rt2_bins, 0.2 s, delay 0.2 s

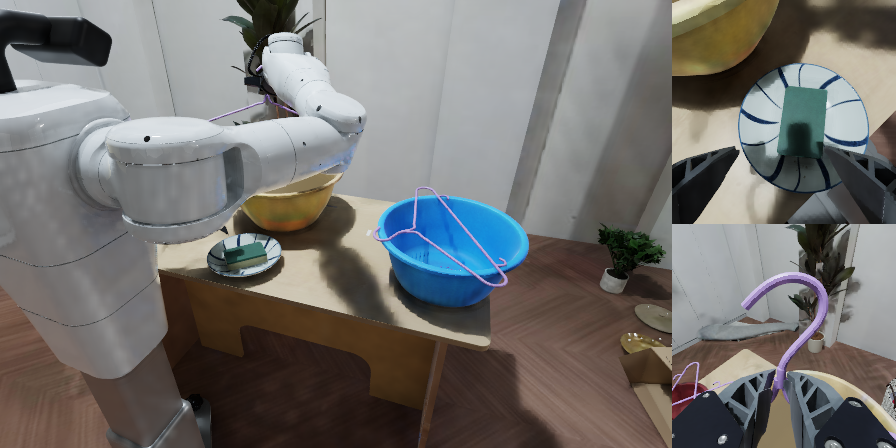R 662 90 409, 64 64 -43, 65 -75 -12, 14. L 382 97 124, 34 -25 -91, -60 -80 0, 78. Camera -286 -516 637, 79 33 -51, 38 -92 0

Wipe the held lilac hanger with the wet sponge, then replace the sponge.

0 123 133 115 149 147 129 255 127 123 123 129 127 122 0
